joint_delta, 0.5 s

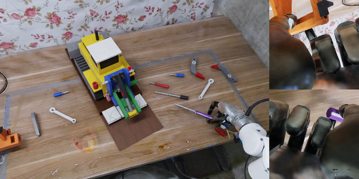R joints -96 -22 7 -138 -51 -39 26, 392 -321 59, 48 48 -73, -70 71 0, 13, tips 54 -142 239, 54 -166 239, 48 -134 149, 70 -130 139, 78 -143 115. L joints 50 71 20 -49 25 -56 18, 524 497 155, 39 -48 -78, 92 12 38, 18, tips -23 142 236, -24 169 236, -7 147 143, 14 148 139, 24 161 123. Camera 64 92 893, 54 -16 -83, -29 -96 0

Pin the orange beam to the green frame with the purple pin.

R420475666511645702474487 L653620454327396581431482
